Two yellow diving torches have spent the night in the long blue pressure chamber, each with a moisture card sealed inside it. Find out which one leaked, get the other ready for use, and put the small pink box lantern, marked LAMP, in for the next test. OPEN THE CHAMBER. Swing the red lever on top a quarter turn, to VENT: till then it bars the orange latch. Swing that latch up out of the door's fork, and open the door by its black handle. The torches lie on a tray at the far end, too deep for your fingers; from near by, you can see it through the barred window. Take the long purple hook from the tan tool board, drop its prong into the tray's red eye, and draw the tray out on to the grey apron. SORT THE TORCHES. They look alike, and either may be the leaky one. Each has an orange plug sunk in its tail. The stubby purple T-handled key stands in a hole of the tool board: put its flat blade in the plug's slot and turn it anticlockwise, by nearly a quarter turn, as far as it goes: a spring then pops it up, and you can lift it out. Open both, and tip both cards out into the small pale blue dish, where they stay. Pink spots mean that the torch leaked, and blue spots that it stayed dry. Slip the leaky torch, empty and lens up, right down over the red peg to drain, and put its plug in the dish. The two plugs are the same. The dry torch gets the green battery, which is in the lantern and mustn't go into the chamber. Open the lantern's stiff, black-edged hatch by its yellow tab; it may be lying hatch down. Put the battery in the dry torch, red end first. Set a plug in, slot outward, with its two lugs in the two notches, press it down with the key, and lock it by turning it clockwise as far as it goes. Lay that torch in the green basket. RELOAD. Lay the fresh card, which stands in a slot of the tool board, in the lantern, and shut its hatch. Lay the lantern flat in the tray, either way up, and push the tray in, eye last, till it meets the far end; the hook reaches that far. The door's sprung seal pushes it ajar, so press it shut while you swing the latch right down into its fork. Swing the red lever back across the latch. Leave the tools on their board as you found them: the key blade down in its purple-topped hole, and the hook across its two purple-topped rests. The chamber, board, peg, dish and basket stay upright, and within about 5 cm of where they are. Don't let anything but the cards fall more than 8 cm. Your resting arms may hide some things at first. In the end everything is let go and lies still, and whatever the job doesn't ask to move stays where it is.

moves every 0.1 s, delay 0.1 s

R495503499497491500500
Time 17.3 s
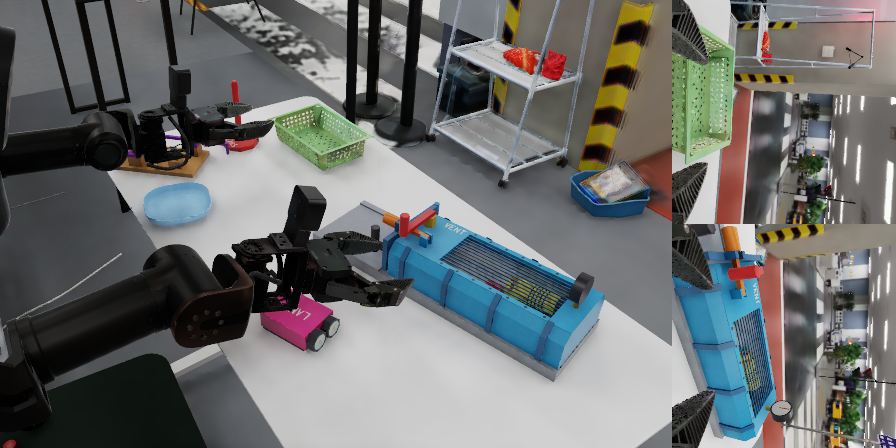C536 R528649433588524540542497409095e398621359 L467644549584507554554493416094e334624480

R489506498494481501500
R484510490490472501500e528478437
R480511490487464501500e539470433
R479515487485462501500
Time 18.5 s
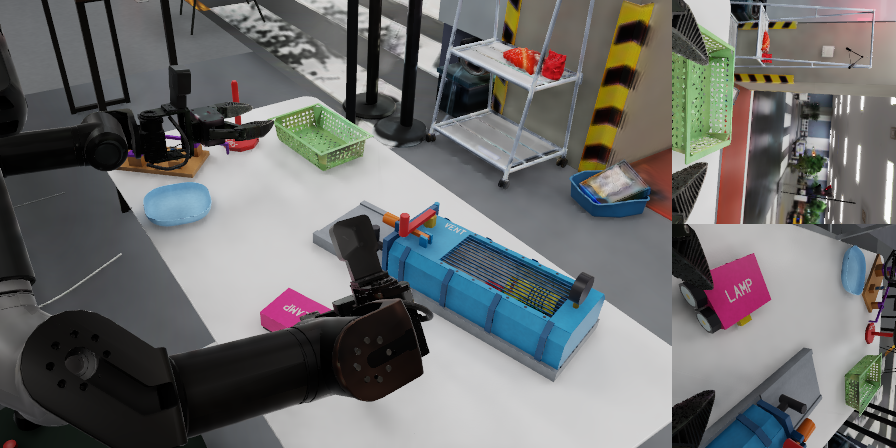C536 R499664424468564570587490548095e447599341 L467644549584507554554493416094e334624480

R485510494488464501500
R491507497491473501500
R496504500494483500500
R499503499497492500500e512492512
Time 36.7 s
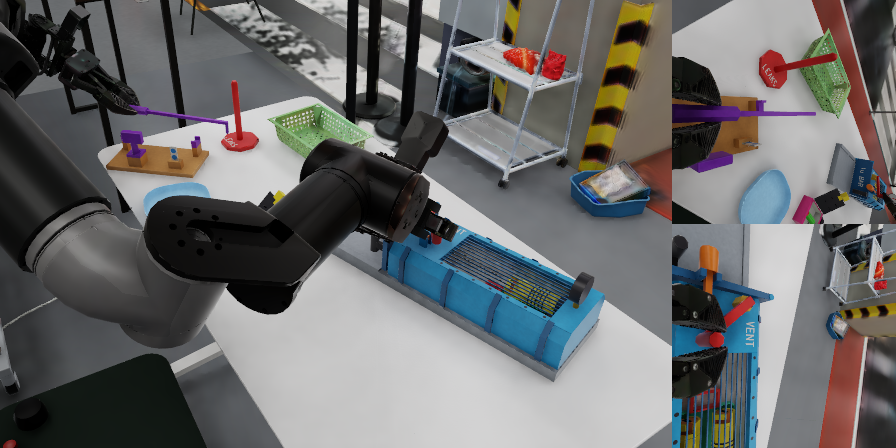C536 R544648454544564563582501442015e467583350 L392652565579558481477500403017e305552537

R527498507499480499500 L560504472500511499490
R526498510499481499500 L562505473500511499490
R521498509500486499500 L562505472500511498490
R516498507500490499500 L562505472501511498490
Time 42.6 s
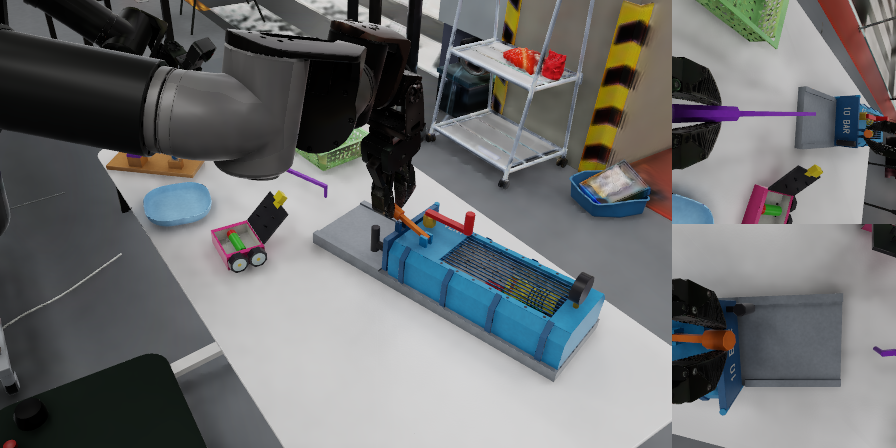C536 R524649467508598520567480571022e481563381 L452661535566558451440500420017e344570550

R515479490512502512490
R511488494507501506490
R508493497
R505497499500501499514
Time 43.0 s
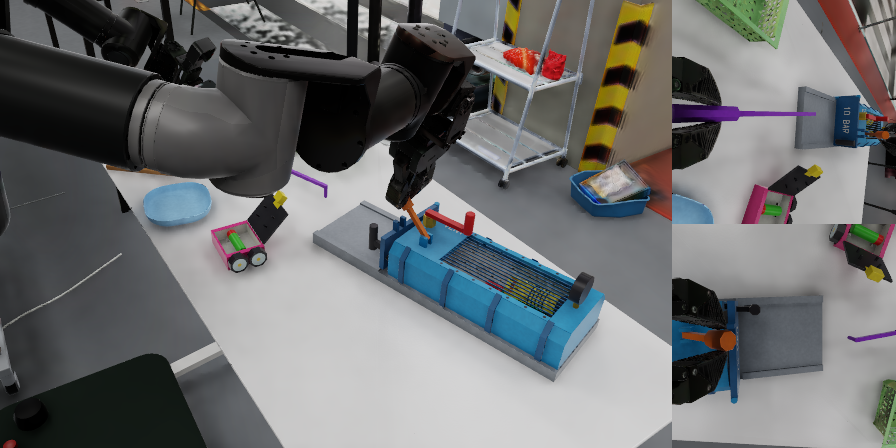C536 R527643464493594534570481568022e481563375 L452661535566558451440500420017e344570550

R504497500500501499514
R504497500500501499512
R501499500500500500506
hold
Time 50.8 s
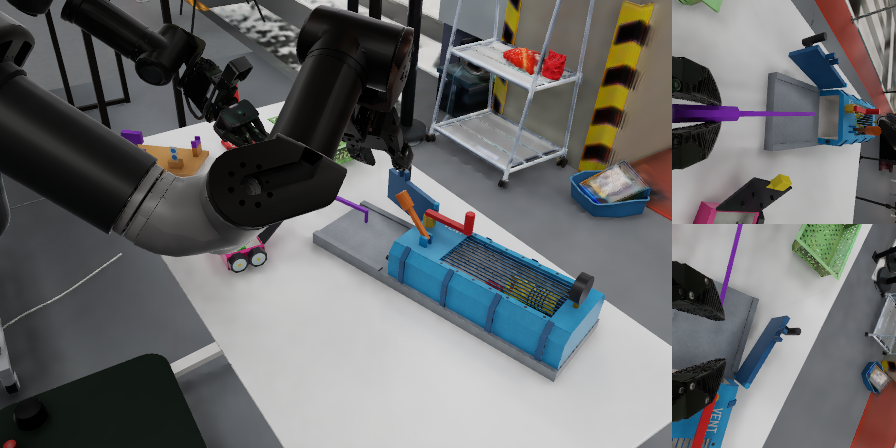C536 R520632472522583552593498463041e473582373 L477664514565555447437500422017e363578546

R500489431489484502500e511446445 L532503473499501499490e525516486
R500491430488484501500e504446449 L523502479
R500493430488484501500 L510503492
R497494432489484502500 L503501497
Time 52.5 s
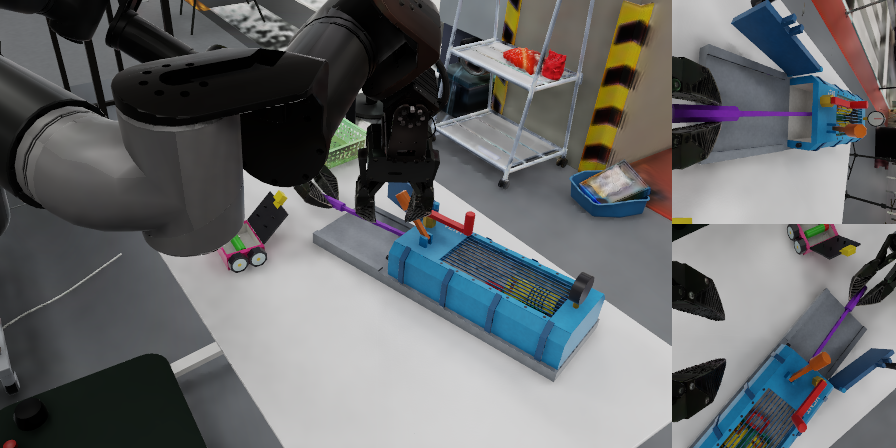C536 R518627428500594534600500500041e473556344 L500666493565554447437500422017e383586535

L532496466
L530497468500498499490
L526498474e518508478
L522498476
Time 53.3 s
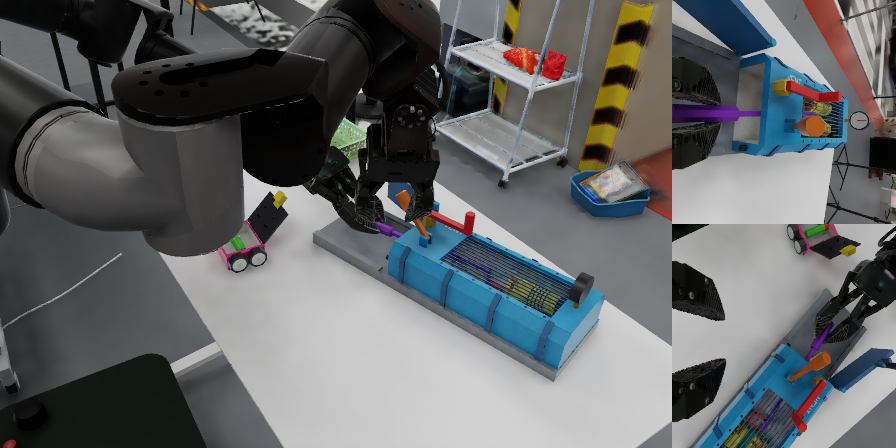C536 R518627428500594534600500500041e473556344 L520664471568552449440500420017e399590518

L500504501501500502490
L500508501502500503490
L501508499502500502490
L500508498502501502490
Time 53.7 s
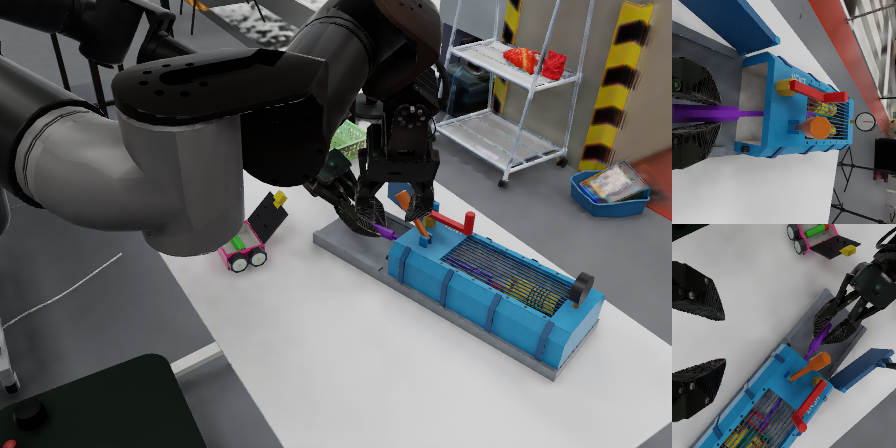C536 R518627428500594534600500500041e473556344 L520666472567555451441500419017e400590517

L496506502
L494502505
L490501510
L487501514
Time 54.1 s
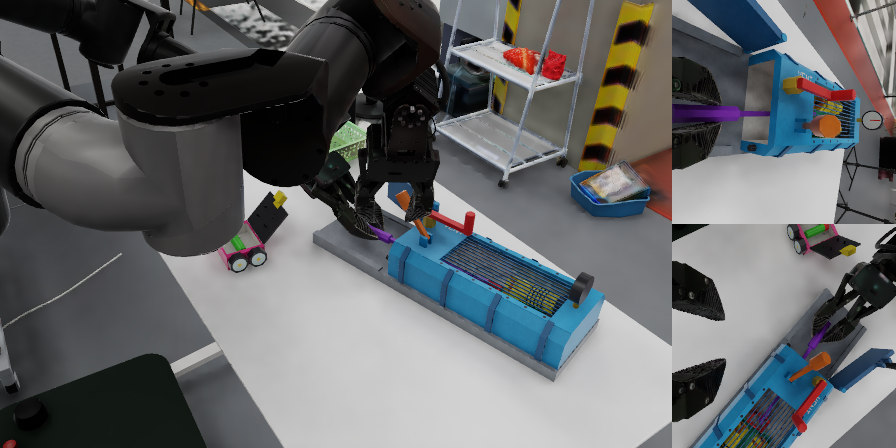C536 R518627428500594534600500500041e473556344 L518668473566556450440499420017e399590519

L482501522501502501490
L477502527501503501490
L476501531
L475501530501502500490
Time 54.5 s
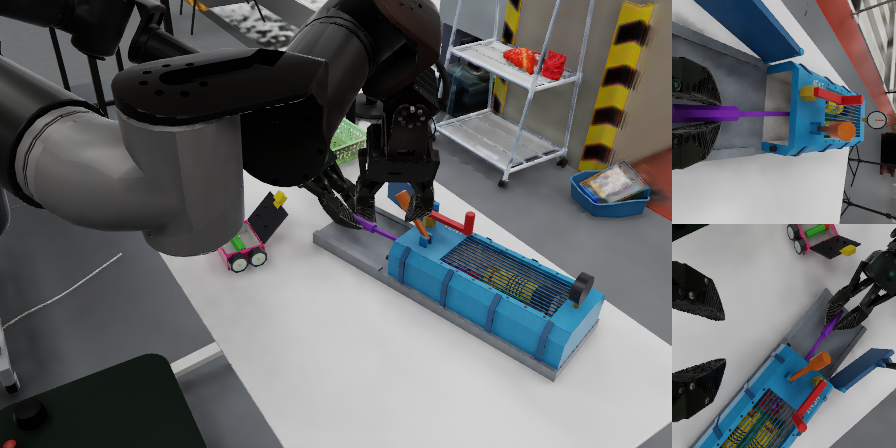C536 R518627428500594534600500500041e473556344 L509668484565557449439499421017e392589526

L473501527e475500519
L472502527e473501518
L471502525
L471501524
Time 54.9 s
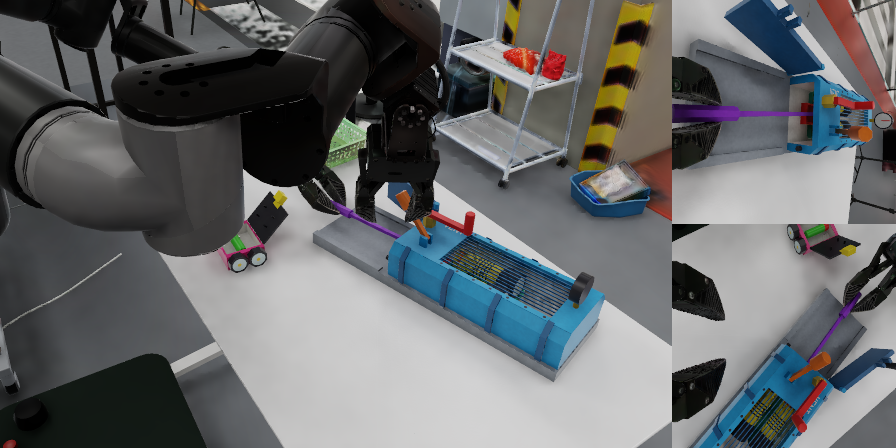C536 R518627428500594534600500500041e473556344 L500668493564557449437500422017e383588533

L470501523
L469502523501499501490
L468503523
L468503523
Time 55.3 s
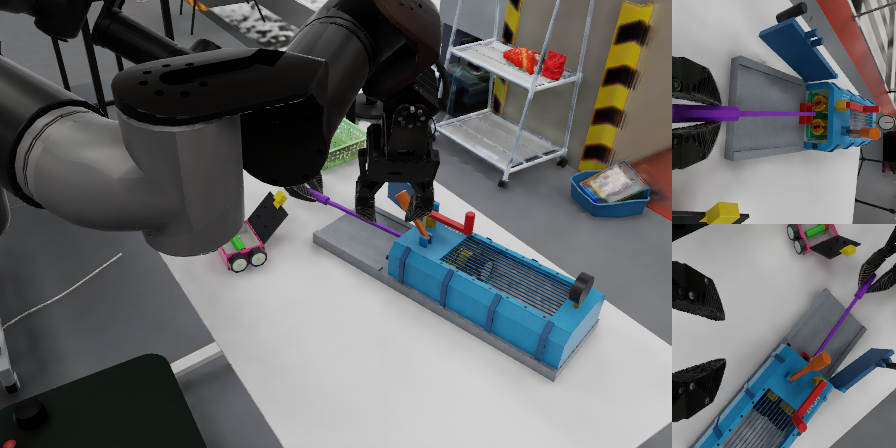C536 R518627428500594534600500500041e473556344 L487667504565557450438500421017e371585540

L468503523500499501490
L469503523
L469503523
L468503523501499501490e472497505
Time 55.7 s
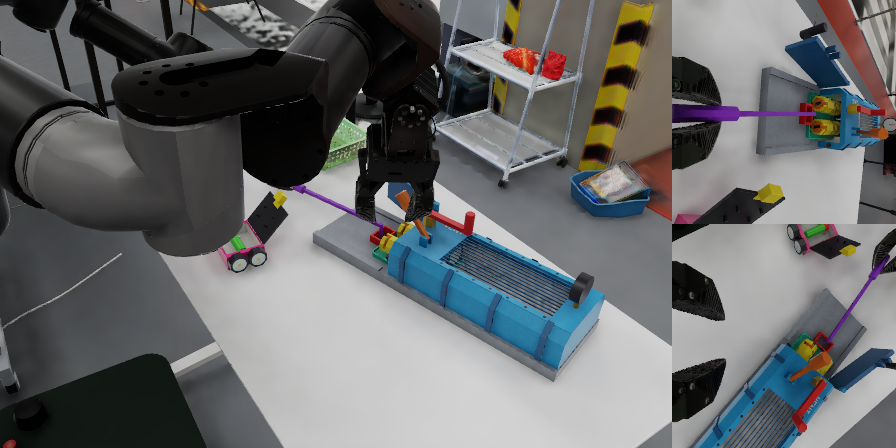C536 R518627428500594534600500500041e473556344 L476667514565557450439500421017e361583544

L468504523e472497504
L469502523
L475501520500499501490
L480502517
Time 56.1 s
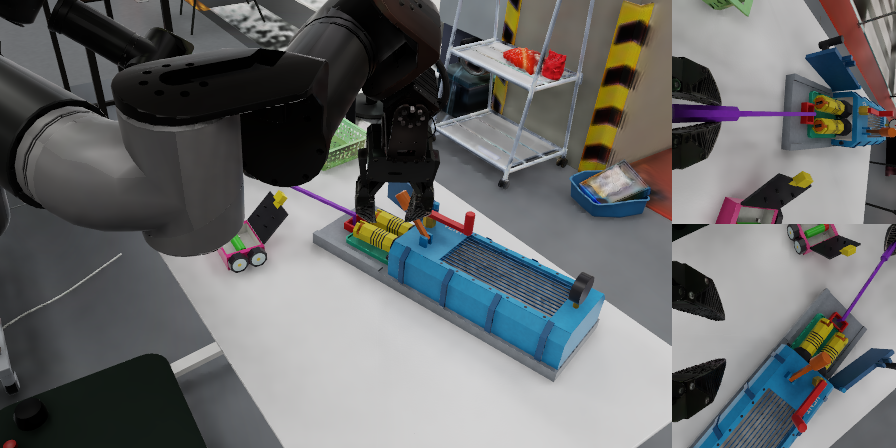C536 R518627428500594534600500500041e473556344 L464668524566558451440500420017e352581546

L489501507
L495502503
L500496498
L502491496
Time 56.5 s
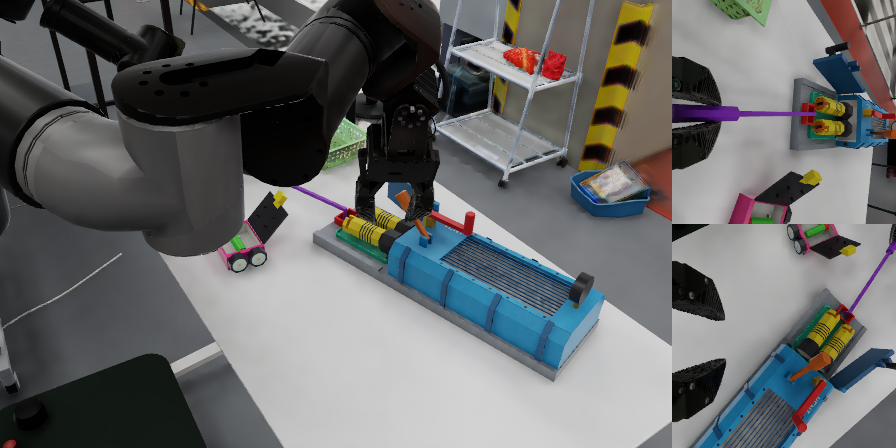C536 R518627428500594534600500500041e473556344 L461667525565558451440500420017e349580547

L503483498499500499490
L503477500
L501485501
L502493499
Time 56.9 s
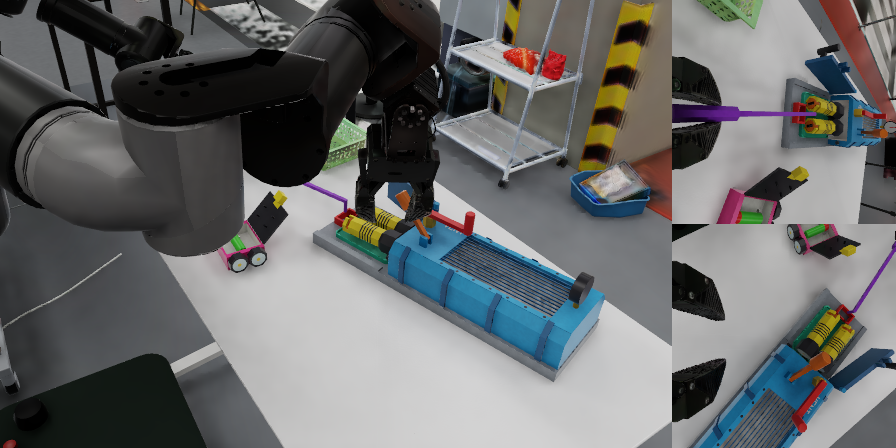C536 R518627428500594534600500500041e473556344 L462662525566557451441499419017e347577548

hold
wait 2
L487497508500498499490
L474495515500495499490
L455497526500492501490
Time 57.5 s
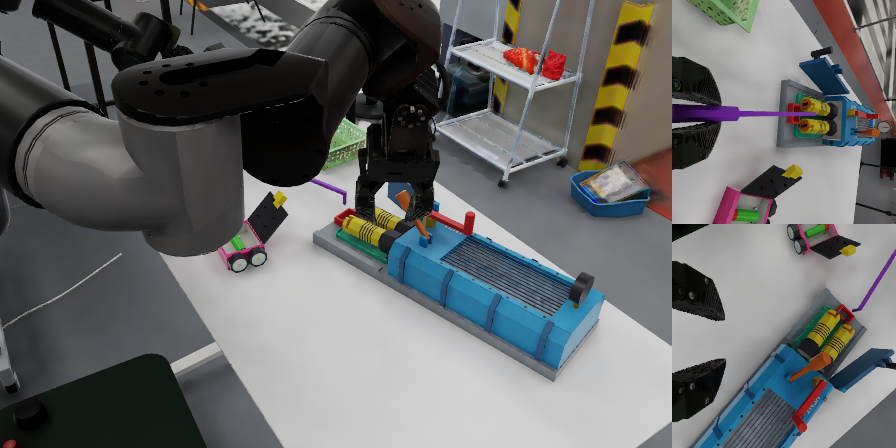C536 R518627428500594534600500500041e473556344 L458659528568556454444501417017e341574548

L444495528500492501490
L439495532500491502490
L440495531500491502490
L440495531500491501490
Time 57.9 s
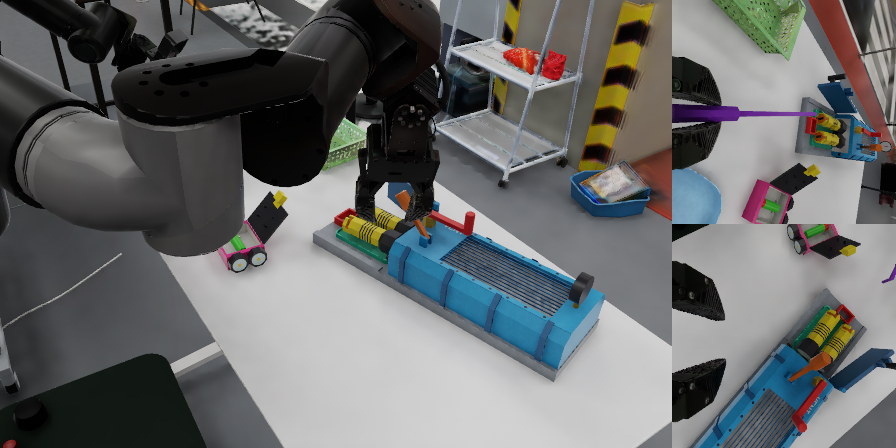C536 R518627428500594534600500500041e473556344 L435655541573557462454500411017e325563547

L439495531500490501490
L438496532500490502490
L439495531500490502490
L439495532500490502490
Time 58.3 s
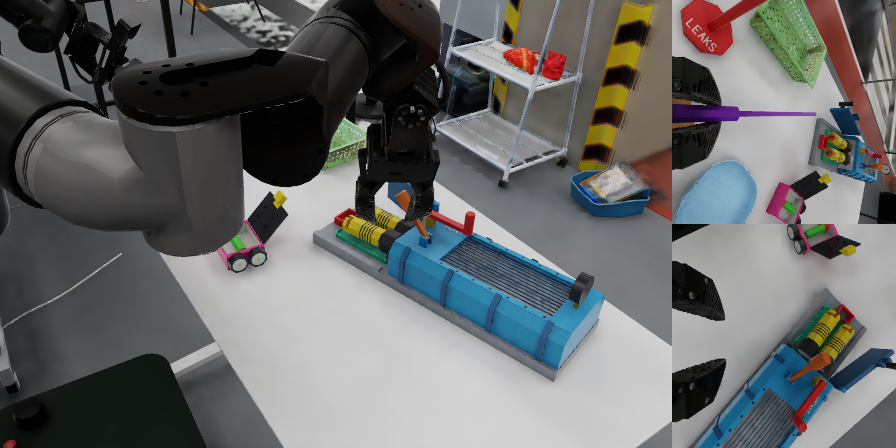C536 R518627428500594534600500500041e473556344 L412651555578556473467500405017e313553543

L438496532500491502490
L445501529500492502490
L451507525500493502490e500493499
L468517514500495501490e506505504
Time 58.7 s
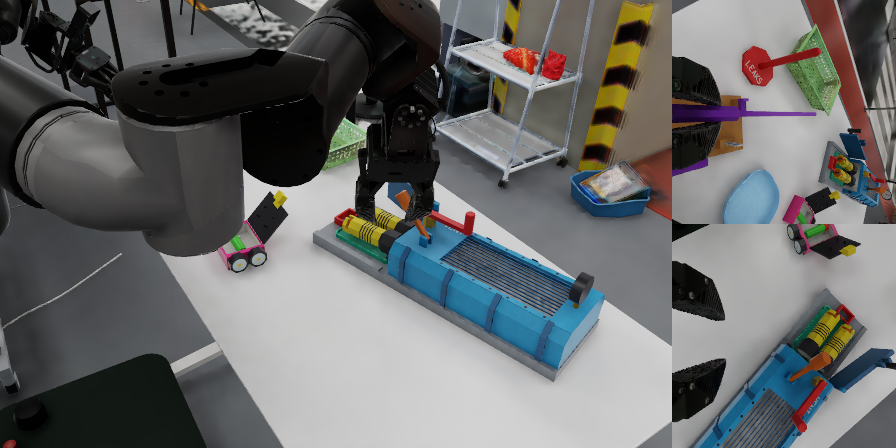C536 R518627428500594534600500500041e473556344 L391649567581556483479500402017e309548541

L479527507500498502490
L492528500
L495527500
L498517499
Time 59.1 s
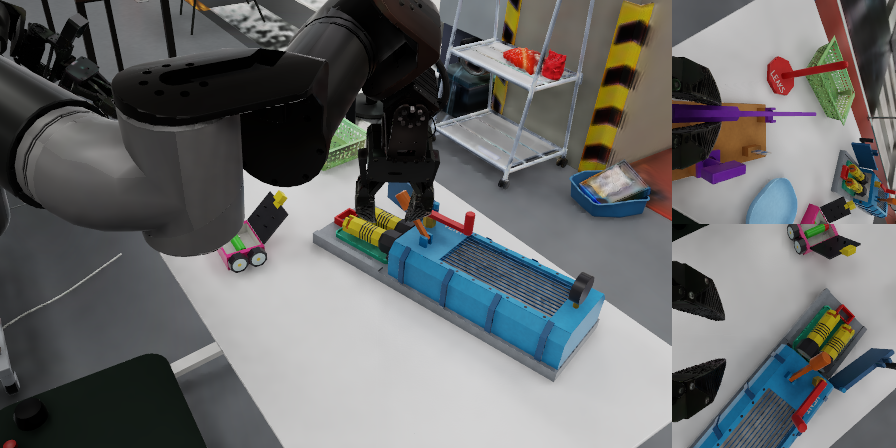C536 R518627428500594534600500500041e473556344 L387659569580557484481500402017e311552542

L497507499
L498501500
L498501499
L498502499
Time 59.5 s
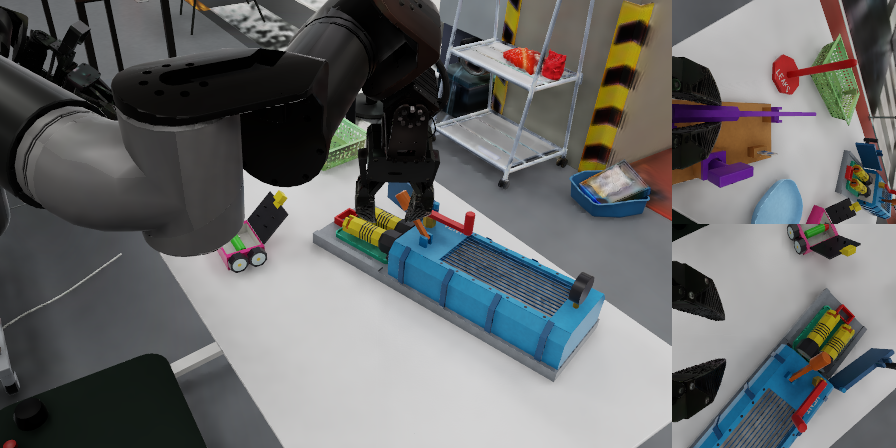C536 R518627428500594534600500500041e473556344 L387661569580558484481500402017e313555543

L498502499
L498501499
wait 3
L500509498500499500490
L500517496500498501490
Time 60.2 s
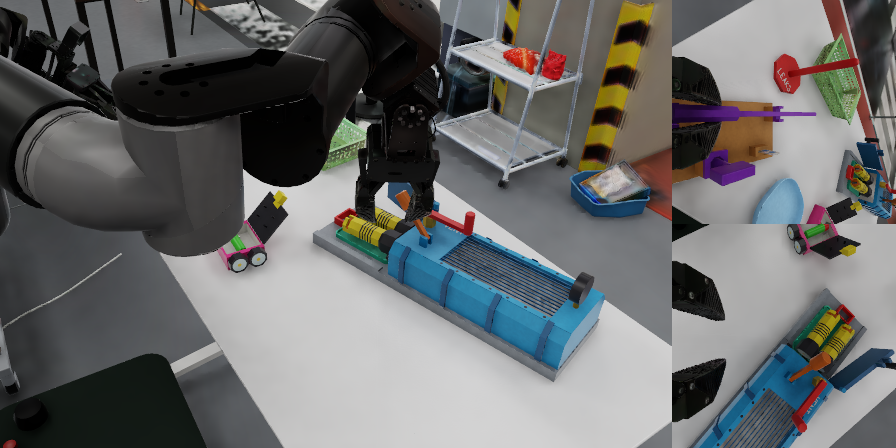C536 R518627428500594534600500500041e473556344 L386662569580558485482501402017e313556543

L500519495
L500515498
L500508500500500500518
L500503499500500500518
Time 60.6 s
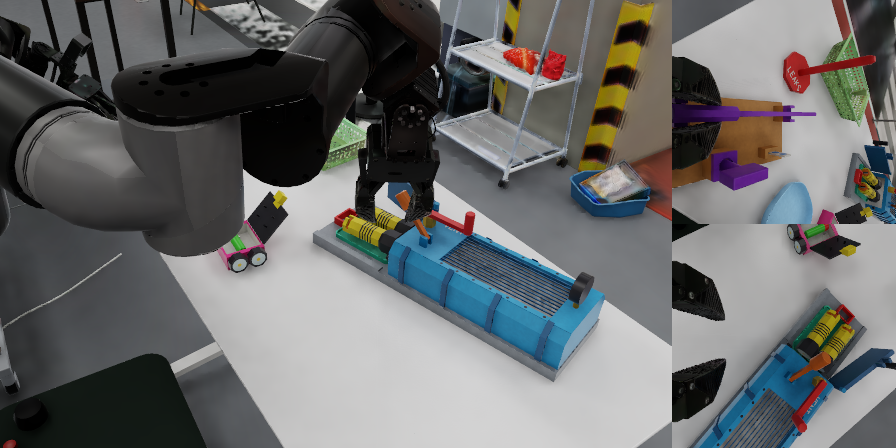C536 R518627428500594534600500500041e473556344 L386667568580558486482500402017e314559543

L500501499500500500516
L500501499500500500507
hold
hold
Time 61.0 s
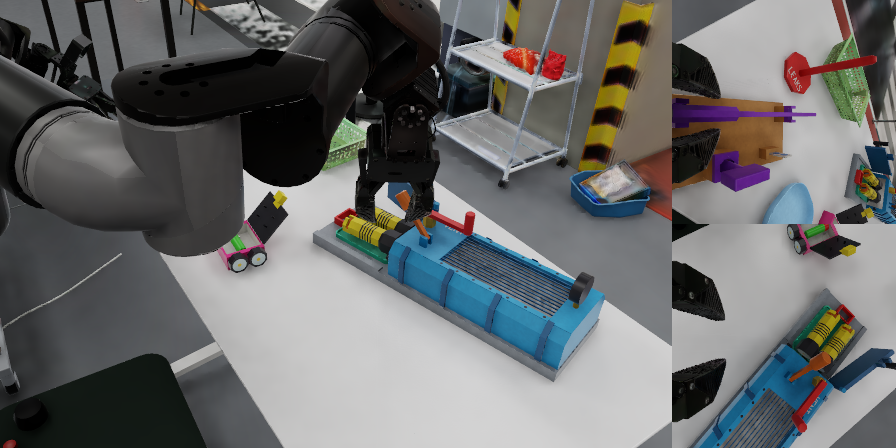C536 R518627428500594534600500500041e473556345 L386668568580558486483500402034e314558543

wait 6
R498503514497493498500 L500487500
R497505529494486496500 L500473500
R493508547491478494500 L503459502501500502500
R494511555489474492500 L504454499501500504500
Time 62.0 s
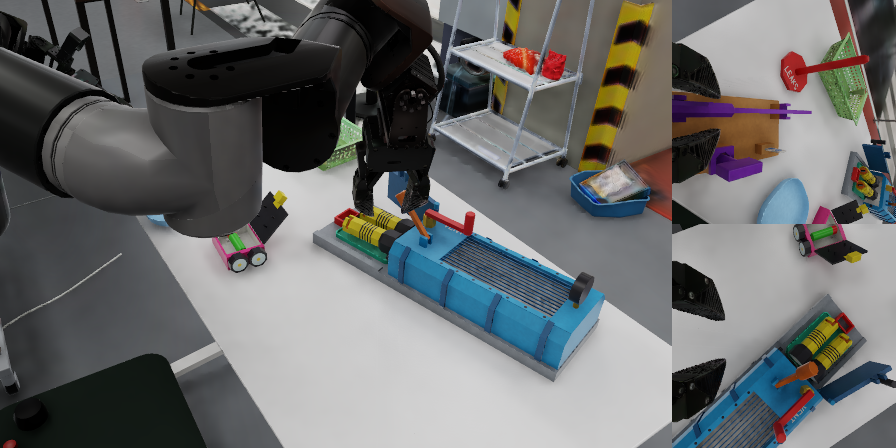C536 R517629439500597526598495518041e477555356 L385661567578561485482499402034e311550541

R492516560487472492500 L508464492503500514500
R494519558487472492500 L508479485505501524500
R495528553488474492500 L515483480506502526500
R499520527493487495500 L512488484505502518500
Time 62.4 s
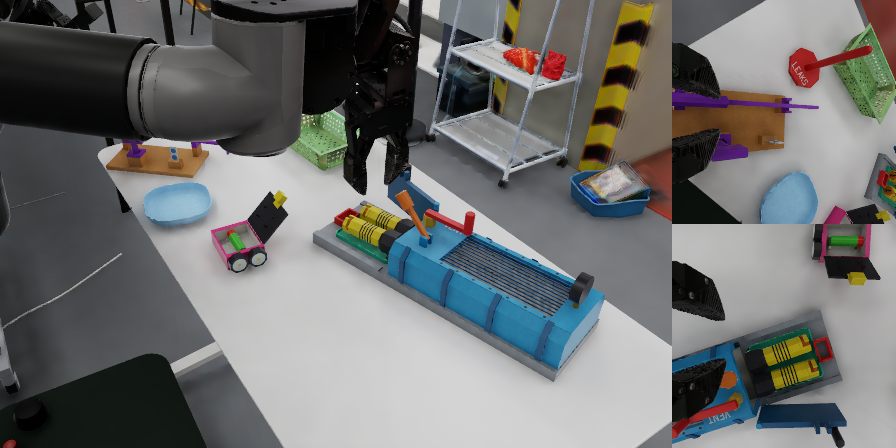C536 R514635462503599512584491554041e482554379 L385653564559580489484499401034e306534537

R498525525493487496500 L512492483504502518500
R502516517495491497500 L503496489503501517500
R494529517495492498500 L513493485503503517500
R503521507498497499500e496515513 L505497489504501517500e517512515
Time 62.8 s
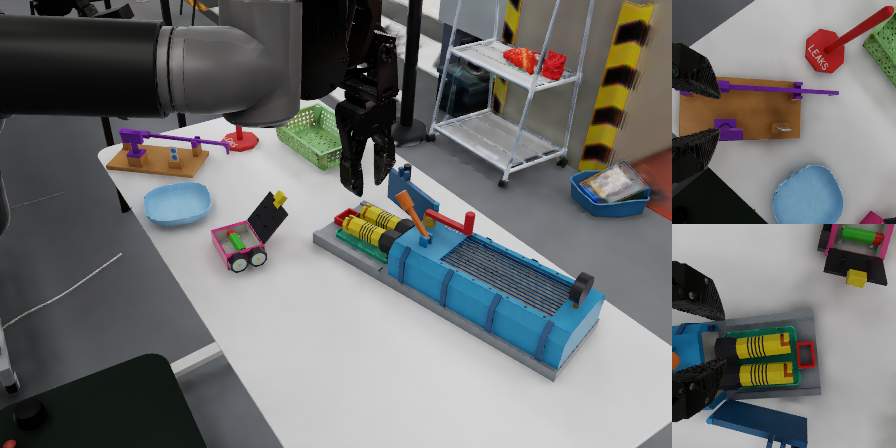C536 R515644472509600504572491568041e480557395 L385652558529595494484499401034e311532539

R496532512496493499500e492521520 L514496485504502515500e522530520
R501521509498496499500 L506497488503501516500
R496522504 L511495486502502513500
R504521500 L510495491503501512500
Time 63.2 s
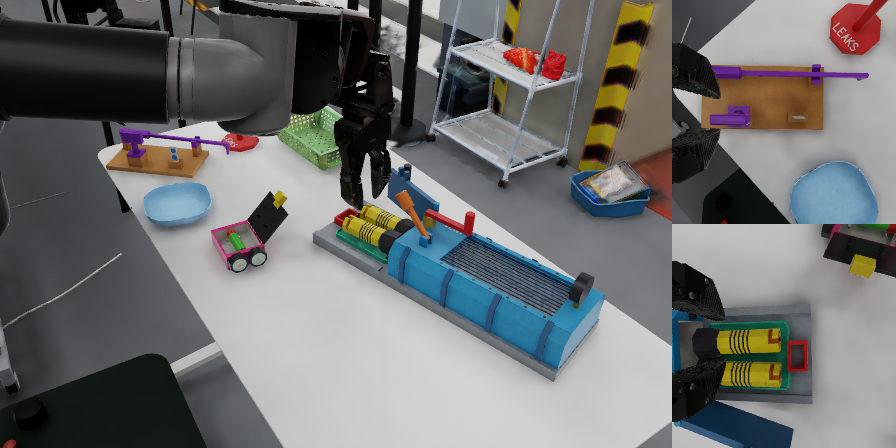C536 R514653476509600501568493573041e478562401 L386651553505600499482500402034e318545545

R500515500 L510497494501501506500
R499506499 L511496498
L504496502
L502498501
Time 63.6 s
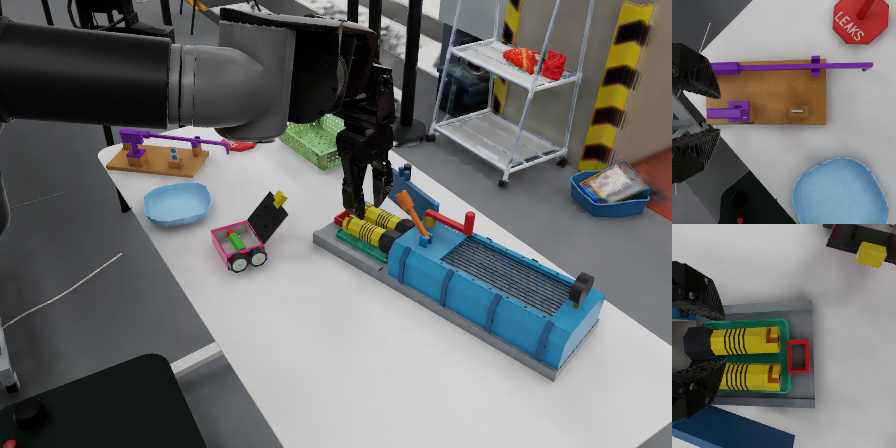C536 R514657476509600501568493573041e477564402 L388651551499600500481500402034e324558548

L502498501
L501498501
L501498501
hold
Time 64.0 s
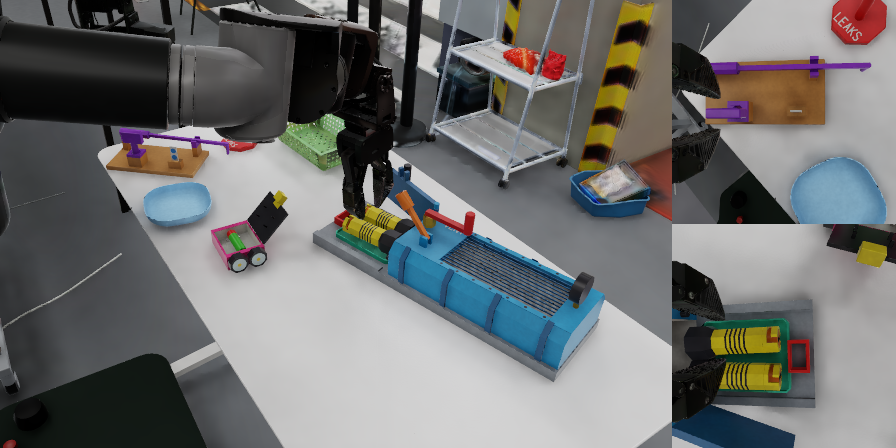C536 R514657476509600501568493573041e477564402 L388651551500600500481500402034e324558548

hold
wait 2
R503506500500498500500 L499508500502498499500
R505512500500496500500 L499517500503497499500
R505523498 L496522499
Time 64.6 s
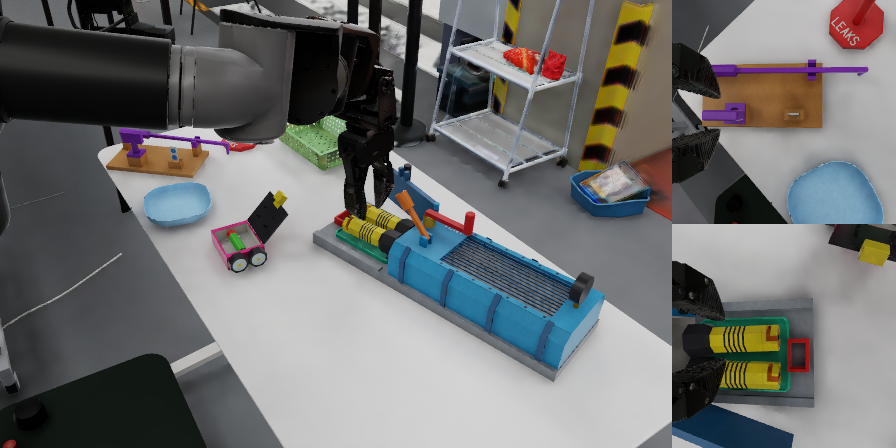C536 R515659476509600502566493575041e476566402 L389653552502600503484504401034e324558548

R503530498 L497523497500499500500
R501526498 L497520497
R500519498 L496517497
R501509499499500500460 L498511498499500501466
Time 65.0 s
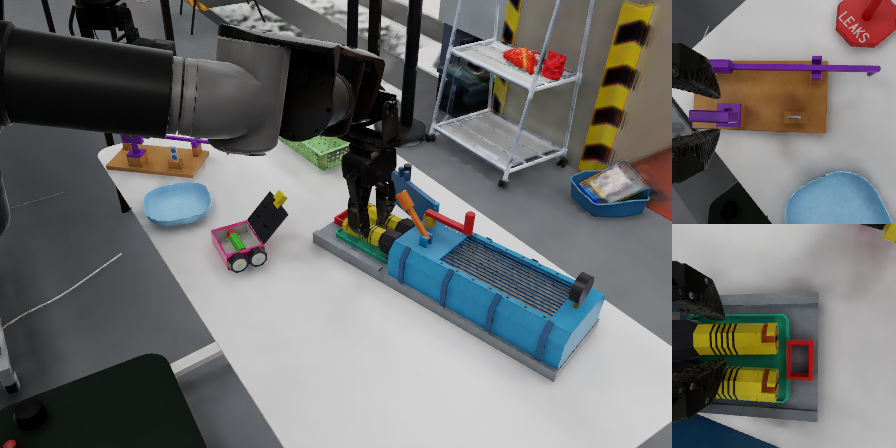C536 R516669476509600502566493575041e475570405 L388660552502600504485505401034e324560547

R500504499499500500460 L498505497499500501466
R500500500500500500467 L499502498499500500476
R500500500500500500467 L499501499500500500488
R500500500500500500467 L498501499500500500488
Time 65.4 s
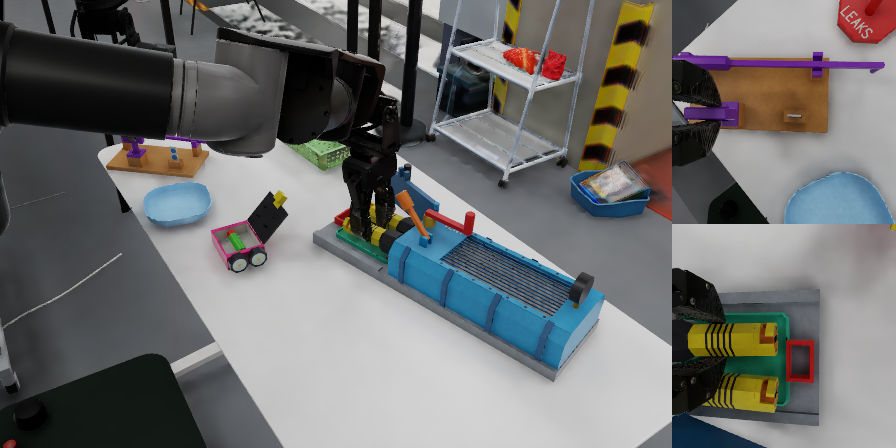C536 R516670476509600501566493575033e474571406 L388661552502600503485504401013e324561547

L498502499500500500488
L499501499
L499501499
R497488501 L499488499
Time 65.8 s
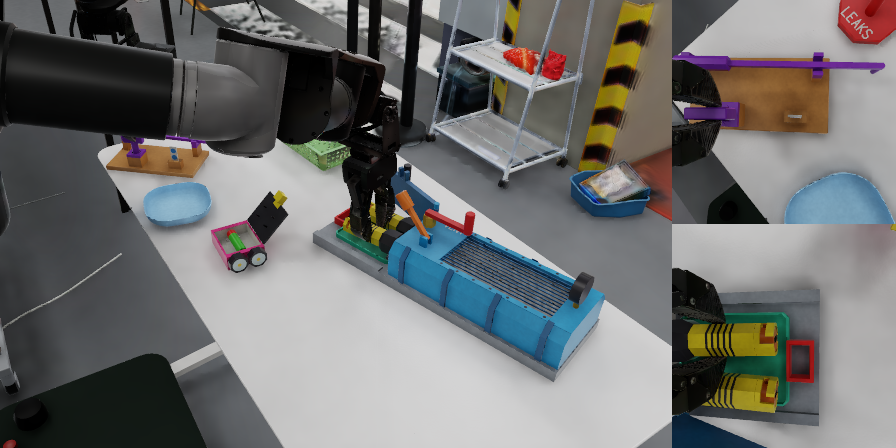C536 R516670476509600501566493575033e474570405 L388661552502600503485504401013e324560547

R494477502 L499475499
R490466507503500500490 L501463500
R486463509505500501490 L503460501501501499490
R470462513517502505490 L515460494501506496490
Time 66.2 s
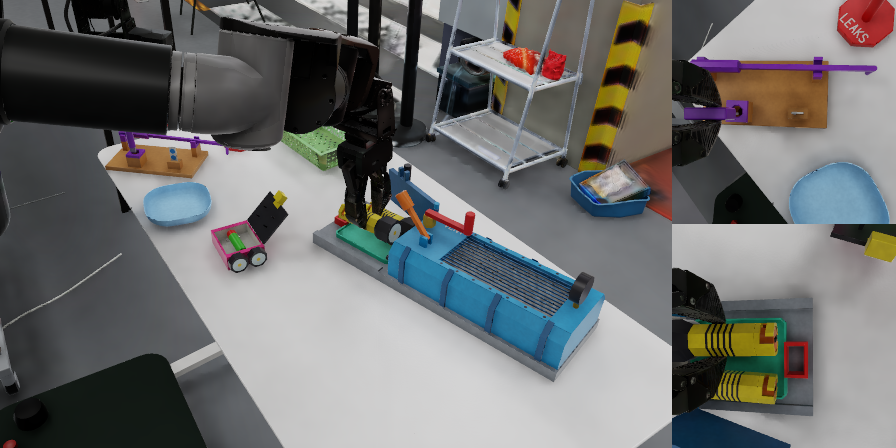C536 R513661477509600503567492574033e477567400 L387651550501600502485503401013e323556548

R455462517529504509490e510510433 L525461486500510493490
R446462516534504511490e501524424 L535460476499514489490
R441463518536504512490 L540458472500517487490
R441463517535504512490 L542456470500518486490
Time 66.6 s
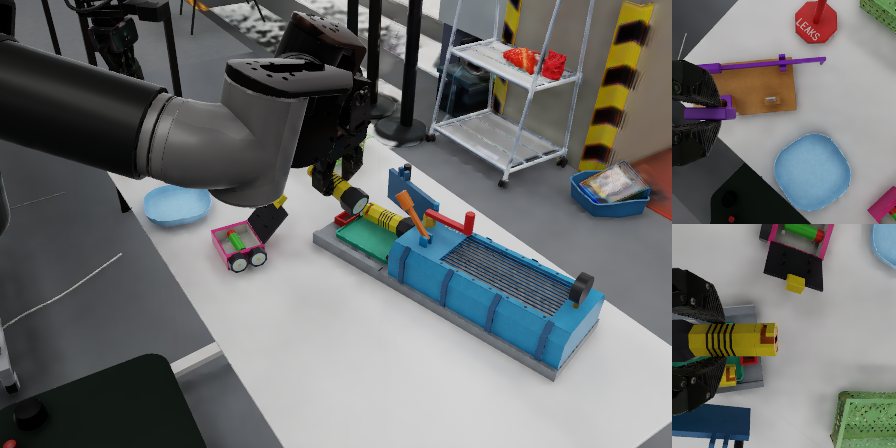C536 R496646483499591542573472562034e478570376 L397636543511599500470503405013e323553548

R443464515535504512490 L543456468499518486490
R443465514535504512490 L543457467500518486490
R446468511533505512490 L542457467500518486490
R458478507523503509490 L542457467499518486490
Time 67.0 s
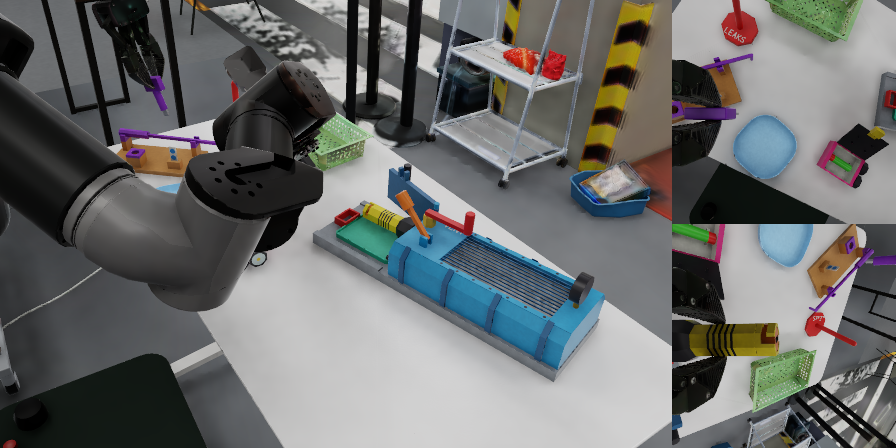C536 R472628492492550586583456534034e469581353 L415617528530595492445510417013e328555549

R471488503515502506490 L541457467499518487490
R488492502508501503490 L541458465499518487490
R495499500 L541458465499518487490e524498506
R500498501 L538461468499517488490e523496505
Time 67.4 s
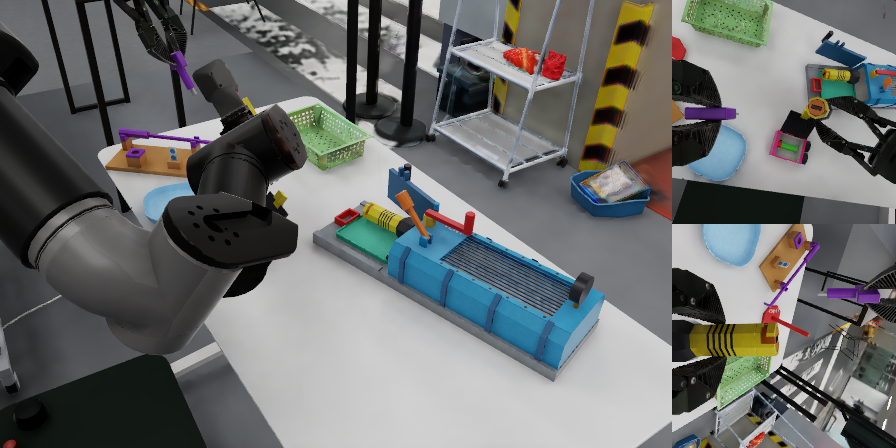C536 R464625493490539592586457527033e465585348 L432600513543588480428520433013e336558551

L537464472500515488490
R500498500 L529482477499511492490
R500498500 L522498482499507496490
L515510488500503498490
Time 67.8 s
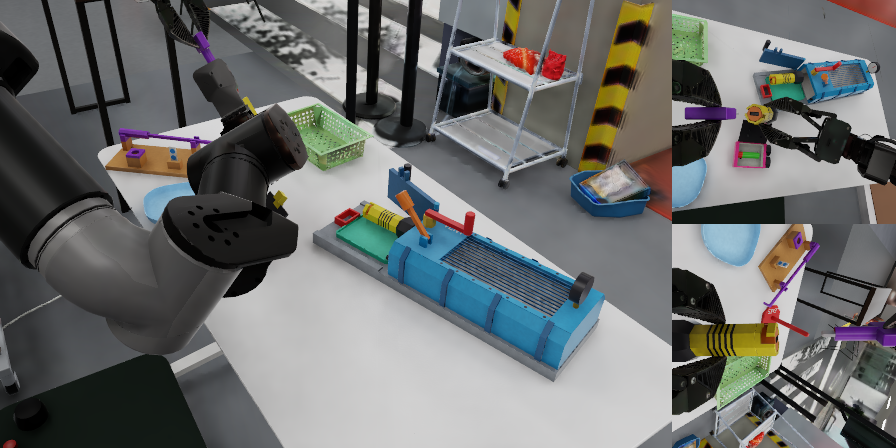C536 R464625493490538592586457527033e465585348 L443592505549582472422528445013e344559552

L512514491
L505510495
L501504497
hold
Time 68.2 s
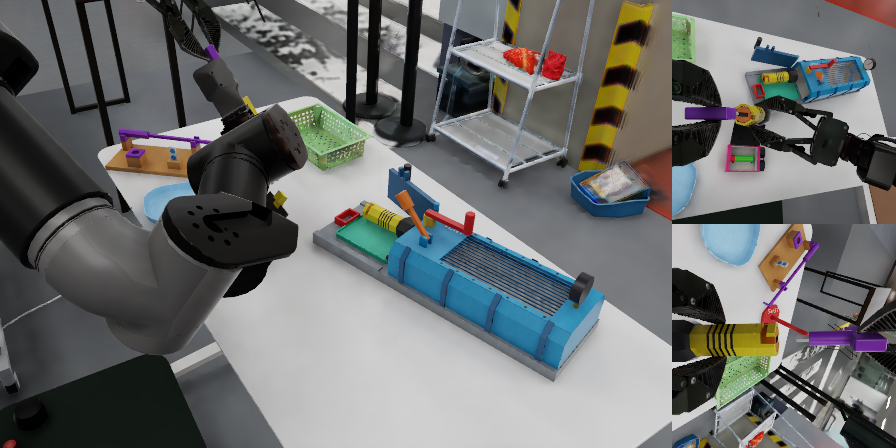C536 R464625493490538592586457527033e465585348 L447596502550582471421529446013e349562552

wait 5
L502502498
L504505496500501499490
L504507495500502499490
L503508494
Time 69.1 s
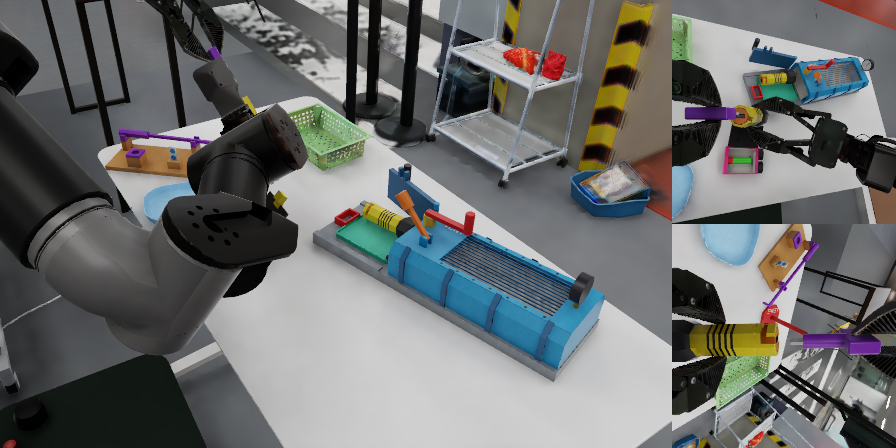C536 R464625493490538592586457527034e465585348 L449597501551581471421530447013e349562552

L502505496
L500502499
L501502500
L503504499
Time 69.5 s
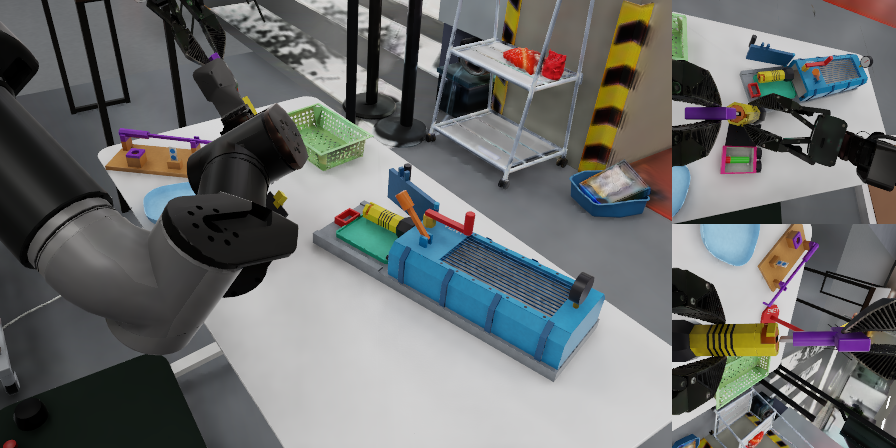C536 R464625493490538592586457527034e465585348 L449598500550581471421530447013e350563552

L503506498
L503506498e499498500
L502504499495494502490e507502499
L500500500491487505490
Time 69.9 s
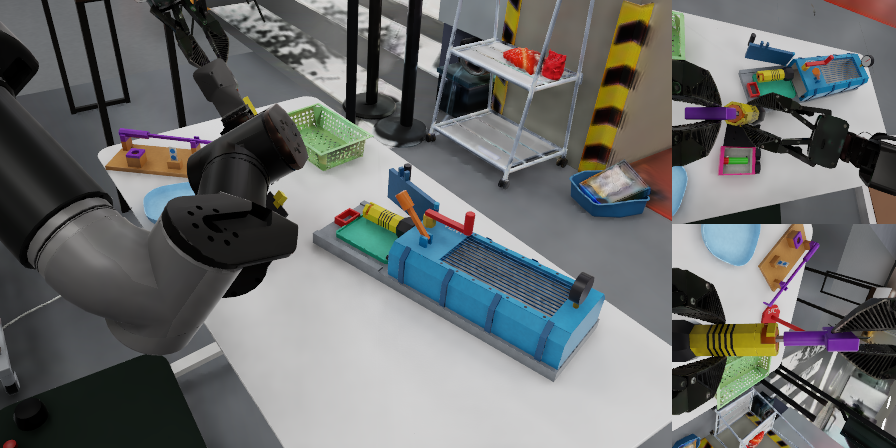C536 R465625492490538592586457527034e465585348 L450601499551581470422528444013e353565551

L500499500489481507490
L500499500487479507490
R500498501 L501498500486478507490
R499497502 L500497501484475509490
